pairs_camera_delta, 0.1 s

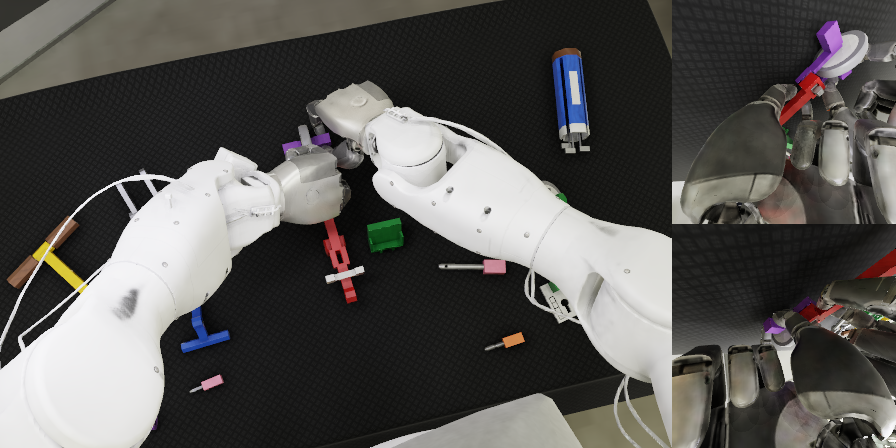R -20 -124 978, -30 21 93, 20 97 -16, 13, tips -39 -86 193, -38 -106 193, -20 -77 100, 0 -78 94, 18 -84 82. L -26 -56 948, 4 -26 97, 95 -30 -12, 18, tips -41 83 192, -40 108 192, -22 77 101, -3 78 96, 16 84 85. Camera 940, 0 -26 -97

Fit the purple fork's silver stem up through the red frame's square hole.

R: position x=+0 y=+0 z=+0 rotation rx=-0.1 ry=+0.1 rz=+0.0 grip=-13 | L: position x=+0 y=+2 z=-5 rotation rx=+0.0 ry=+0.0 rz=+0.0 grip=+2 ring ring_x=+0 ring_y=+0 ring_z=+0
